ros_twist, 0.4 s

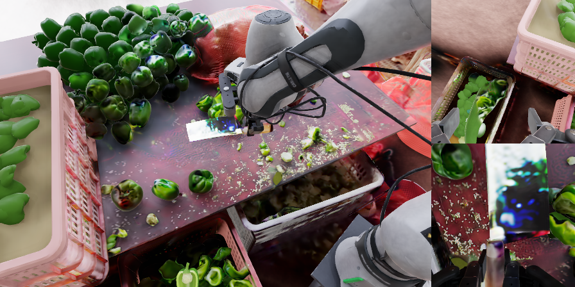R 445 -431 495, 1 2 -100, 80 -60 0, 25. L 347 447 754, 48 1 -88, -1 -100 -2, 89. Camera 155 -11 1138, 41 -40 -82, -69 -73 1

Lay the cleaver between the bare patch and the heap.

right_twist: {linear: {x: 0.075, y: 0.091, z: -0.014}, angular: {x: -0.02, y: 0.00, z: 0.16}}
right_gripper: {position: 0.000}
left_twist: {linear: {x: 0.000, y: 0.000, z: 0.000}, angular: {x: 0.00, y: 0.00, z: 0.00}}
left_gripper: {position: 0.089}
